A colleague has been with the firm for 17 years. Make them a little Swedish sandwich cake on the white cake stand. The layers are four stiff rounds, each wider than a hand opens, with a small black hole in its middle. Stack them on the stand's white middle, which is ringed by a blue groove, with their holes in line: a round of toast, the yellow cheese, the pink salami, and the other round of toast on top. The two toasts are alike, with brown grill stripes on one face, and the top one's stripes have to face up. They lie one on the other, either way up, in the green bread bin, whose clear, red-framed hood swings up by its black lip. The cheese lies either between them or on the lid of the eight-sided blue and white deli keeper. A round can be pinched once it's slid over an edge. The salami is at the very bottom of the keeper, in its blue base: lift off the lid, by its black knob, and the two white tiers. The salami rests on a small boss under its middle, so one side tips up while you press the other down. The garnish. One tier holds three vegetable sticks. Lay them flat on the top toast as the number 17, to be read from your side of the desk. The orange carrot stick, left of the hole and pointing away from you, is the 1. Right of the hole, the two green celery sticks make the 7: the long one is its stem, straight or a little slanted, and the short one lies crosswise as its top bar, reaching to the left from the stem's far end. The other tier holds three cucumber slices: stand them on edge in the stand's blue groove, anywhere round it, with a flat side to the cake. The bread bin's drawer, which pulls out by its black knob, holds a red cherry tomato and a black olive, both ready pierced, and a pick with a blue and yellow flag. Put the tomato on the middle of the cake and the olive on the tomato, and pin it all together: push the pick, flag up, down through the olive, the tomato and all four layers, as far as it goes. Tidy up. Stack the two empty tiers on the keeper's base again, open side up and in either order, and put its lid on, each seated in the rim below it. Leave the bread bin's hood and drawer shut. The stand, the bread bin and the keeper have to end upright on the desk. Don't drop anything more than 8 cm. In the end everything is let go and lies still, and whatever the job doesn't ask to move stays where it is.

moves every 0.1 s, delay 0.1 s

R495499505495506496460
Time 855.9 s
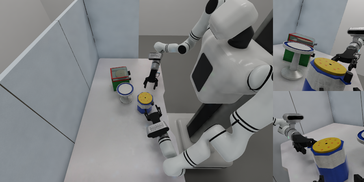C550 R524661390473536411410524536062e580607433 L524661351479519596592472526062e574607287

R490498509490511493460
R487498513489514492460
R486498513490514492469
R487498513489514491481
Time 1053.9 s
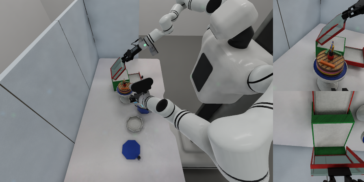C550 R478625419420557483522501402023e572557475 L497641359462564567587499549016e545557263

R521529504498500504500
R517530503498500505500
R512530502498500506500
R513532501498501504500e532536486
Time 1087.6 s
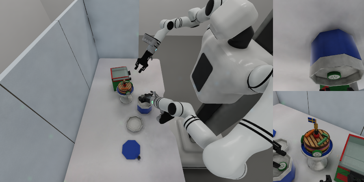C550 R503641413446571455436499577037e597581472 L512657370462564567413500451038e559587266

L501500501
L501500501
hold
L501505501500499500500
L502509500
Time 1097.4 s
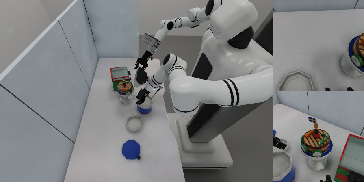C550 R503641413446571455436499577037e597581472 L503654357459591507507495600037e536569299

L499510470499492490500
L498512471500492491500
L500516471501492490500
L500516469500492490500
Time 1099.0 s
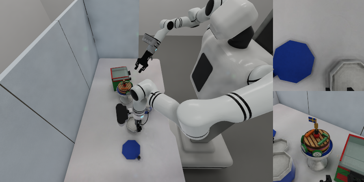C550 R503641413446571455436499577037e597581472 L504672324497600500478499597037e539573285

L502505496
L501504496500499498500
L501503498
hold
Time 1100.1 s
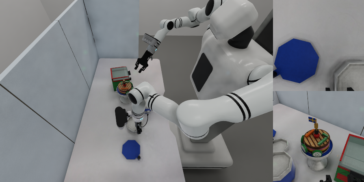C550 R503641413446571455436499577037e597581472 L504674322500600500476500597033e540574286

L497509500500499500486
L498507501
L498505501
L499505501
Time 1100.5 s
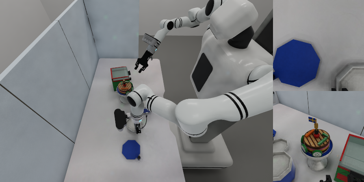C550 R503641413446571455436499577037e597581472 L503678321500600500474500597015e540576288

L499506501
L499507500
L500506499
L500503499
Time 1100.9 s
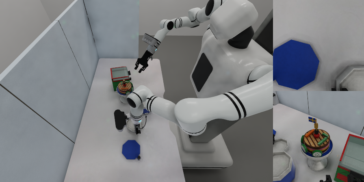C550 R503641413446571455436499577037e597581472 L503680322500600500474500597015e540577289

hold
hold
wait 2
L500501499500500500486
L500501500500500500486
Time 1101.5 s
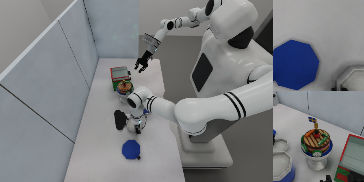C550 R503641413446571455436499577037e597581472 L503680321500600500475500597011e540577290

L500500500500500500495
hold
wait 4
L501483501
L501467502
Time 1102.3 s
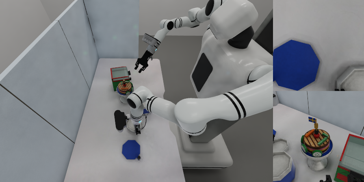C550 R503641413446571455436499577037e597581472 L503679322500600500475500597003e540576289

L499453505500502500498
L501447508500504500498
L504446517500506501498
L507449521500506501498
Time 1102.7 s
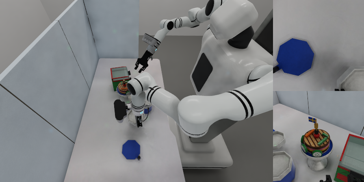C550 R503641413446571455436499577037e597581472 L505661326501600500478500598003e537568286

L510468528500507501498
L511485530499507501498
L514493533500507500498
L509496521500505500498
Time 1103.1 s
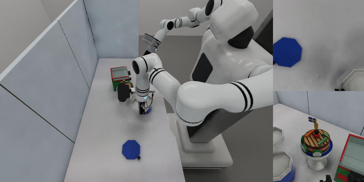C550 R503641413446571455436499577037e597581472 L509650337500600500487500599003e535562291

L510500521500505500498
L511503524500505500498
L512504526500506499498
L507503517500504500498
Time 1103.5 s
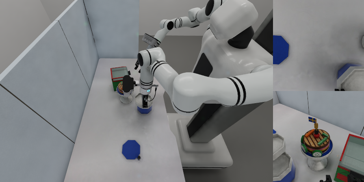C550 R503641413446571455436499577037e597581472 L513650346500600500494500600003e534563297

L505505513500503500498
L504508511500503500498
L504508511500503500498
L503505507
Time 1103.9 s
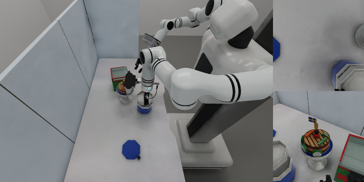C550 R503641413446571455436499577037e597581472 L515653351501600500499500600003e534564302

L501504504
L499505502
L499506501
L500507501e502508499
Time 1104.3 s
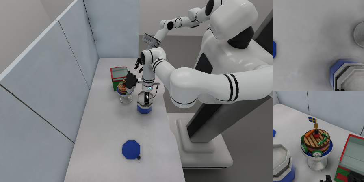C550 R503641413446571455436499577037e597581472 L516655353500600500500500600003e535565304

L500507500501501500498
L501506500
L500503500
hold
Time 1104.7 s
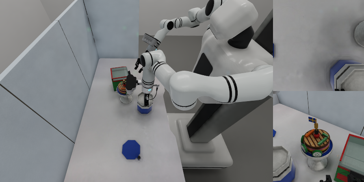C550 R503641413446571455436499577037e597581472 L516657353500600500501500600003e535567304

hold
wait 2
L500502500
L499504500499500501498
L500505500
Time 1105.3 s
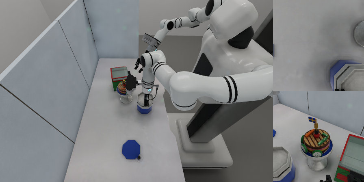C550 R503641413446571455436499577037e597581472 L516658353500600500501500600003e535568304

L500505501
L500503500
hold
hold
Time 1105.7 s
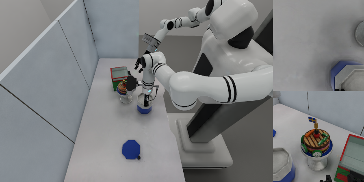C550 R503641413446571455436499577037e597581472 L516660353500600500501500600003e536568305

hold
L500500500500500499528
L500500500500500499528
L500500501500500500521
hold
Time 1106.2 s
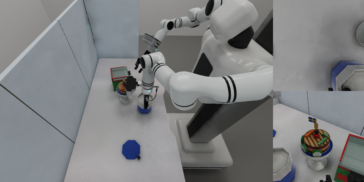C550 R503641413446571455436499577037e597581472 L516660352500600500501500600028e536568305

hold
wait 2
L500489499
L500477498
L497479492
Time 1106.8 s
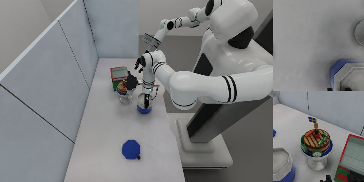C550 R503641413446571455436499577037e597581472 L516657353500600500502500600030e535568304

L496487486
L495494475
L494498466
L494500461
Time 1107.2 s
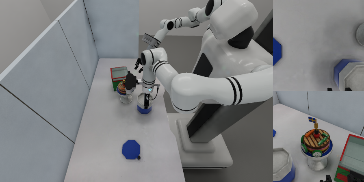C550 R503641413446571455436499577037e597581472 L515652347500600500502500600030e535565298

L494503461
L494506461
L494508461
L496505475
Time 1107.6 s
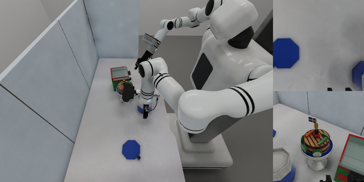C550 R503641413446571455436499577037e597581472 L514654332500600500502500600030e537565285

L496507475
L495511471
L495514462
L497509476
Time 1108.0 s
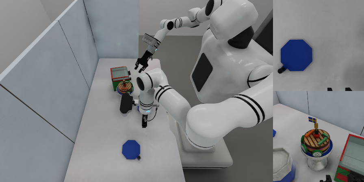C550 R503641413446571455436499577037e597581472 L512658321500600500502500600030e540566277

L497509476
L495512472
L495515462
L497509475e510507488
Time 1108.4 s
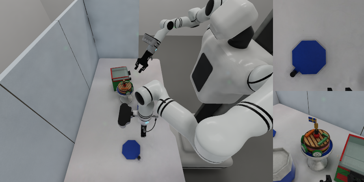C550 R503641413446571455436499577037e597581472 L511662311500600500503500600030e543568271

L497509476e510507489
L497513472
L497515466
L497509476
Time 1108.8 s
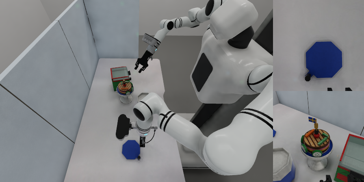C550 R503641413446571455436499577037e597581472 L509667300500600500503500600030e547570266

L498508480
L497508482
L498507481
L498505486
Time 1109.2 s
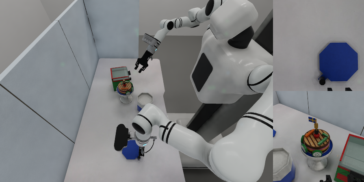C550 R503641413446571455436499577037e597581472 L509670292500600500502500600030e550571263

L499504488
L499503490
L499503492
L498502492
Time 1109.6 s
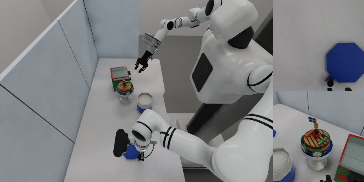C550 R503641413446571455436499577037e597581472 L508672288500600499502501600030e551572262

L498502493
L499502493
L499502494
L499501495
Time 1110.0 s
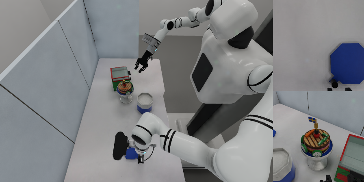C550 R503641413446571455436499577037e597581472 L508673286500600500502500600030e551572261

L499500497
hold
hold
L497505499
L496510499500499500500
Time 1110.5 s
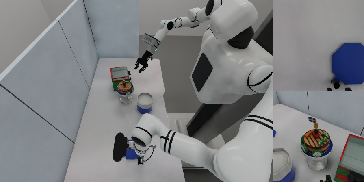C550 R503641413446571455436499577037e597581472 L508673285500600499501501600030e551572261

L497511502
L498509503
L499506502
L500506501
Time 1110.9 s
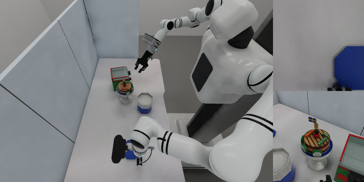C550 R503641413446571455436499577037e597581472 L506677285500600500500500600030e551574263

L500507501
L501507501
L501506501
L501504500
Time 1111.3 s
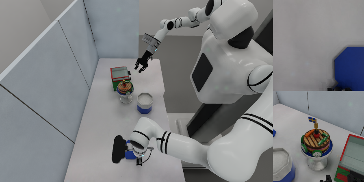C550 R503641413446571455436499577037e597581472 L506679285500600500500500600030e551575264

L501502500
hold
hold
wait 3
L500500500501500500478
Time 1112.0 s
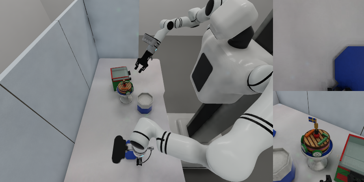C550 R503641413446571455436499577037e597581472 L506680285500600500501500600030e551576265

L500500500501500500478
L500500500500499500487
L500500500500499500495
L500500500500500500495
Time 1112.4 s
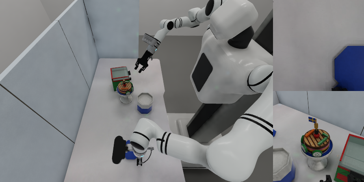C550 R503641413446571455436499577037e597581472 L506680285500600500500500600014e551576265

L500500500500500500495
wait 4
L500487501
L500475501
L501473508
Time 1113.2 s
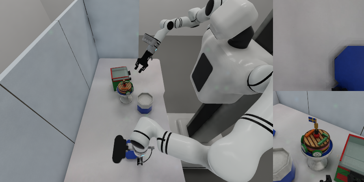C550 R503641413446571455436499577037e597581472 L507677286501600500500500600014e551574264

L504478515
L506481525
L507482528
L508483531
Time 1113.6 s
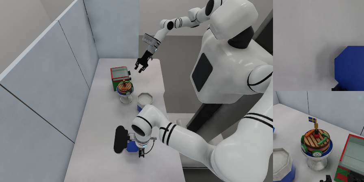C550 R503641413446571455436499577037e597581472 L509668293500600500499500600014e550570263

L505489518
L505490520
L508486526
L509483535
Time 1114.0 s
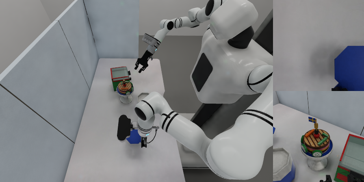C550 R503641413446571455436499577037e597581472 L511663302500600500499500600014e547569265

L506489521
L506489521
L509486526
L510483536
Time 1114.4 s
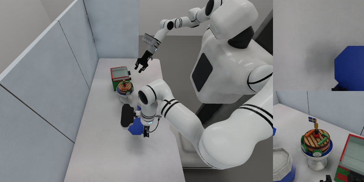C550 R503641413446571455436499577037e597581472 L514658312500600500499500600014e544567269

L507490522
L507490522
L509487527
L510484536
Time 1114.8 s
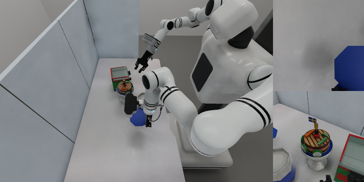C550 R503641413446571455436499577037e597581472 L517653322500600499499501600014e540566275

L507490522e495502517
L508494523e495504519
L510495529
L511493538
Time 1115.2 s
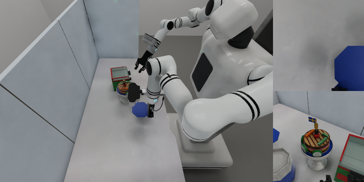C550 R503641413446571455436499577037e597581472 L520649333500600500499500600014e537566283

L508496523
L508498522
L508499524
L509500527
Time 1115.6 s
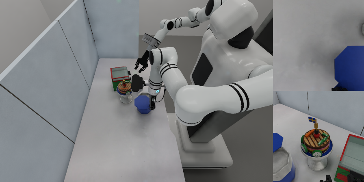C550 R503641413446571455436499577037e597581472 L523647343500600500499500600014e535566292

L507500521
L506500516
L505502512
L503504509
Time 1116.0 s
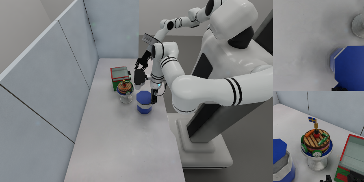C550 R503641413446571455436499577037e597581472 L525647351500600500500500600014e535566299

L502504506
L501504504
L501506502
L501507501
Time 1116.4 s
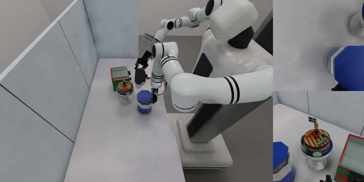C550 R503641413446571455436499577037e597581472 L526649353500600500500500600014e535567302

L501507501
L500507501
L501505501
L501502500
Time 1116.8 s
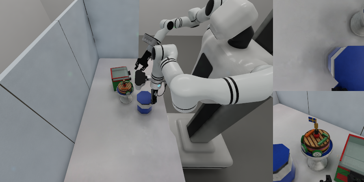C550 R503641413446571455436499577037e597581472 L526651354500600500500500600014e535568302

hold
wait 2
L501503501501501500490
L501505501
L501506500
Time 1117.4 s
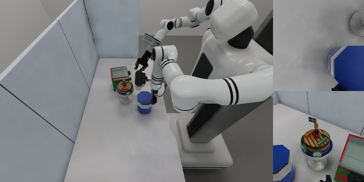C550 R503641413446571455436499577037e597581472 L526652354500600501500499600014e536569301

L501506500
L500504500
hold
hold
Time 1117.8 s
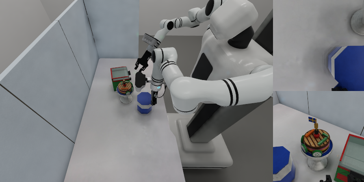C550 R503641413446571455436499577037e597581472 L526654354500600501501499600014e536569301

hold
L500501500500500500527
L500500500500500500527
L501500500500500500521
L501500500500500500505
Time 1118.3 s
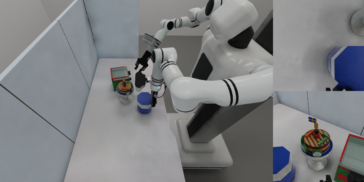C550 R503641413446571455436499577037e597581472 L526654354500600501501499600038e536569301

hold
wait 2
L500489500
L500477499
L498469495
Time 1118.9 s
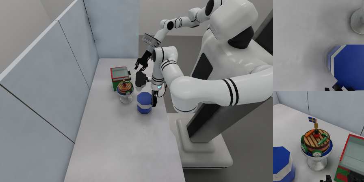C550 R503641413446571455436499577037e597581472 L527651354501600501501499600040e536568301

L499467489
L500465484
L500463481
L498477487
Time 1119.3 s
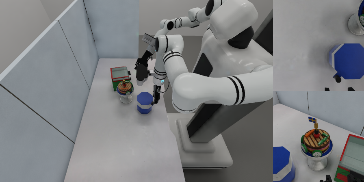C550 R503641413446571455436499577037e597581472 L528638350501600501501499600040e534562298

L497492494
hold
hold
hold
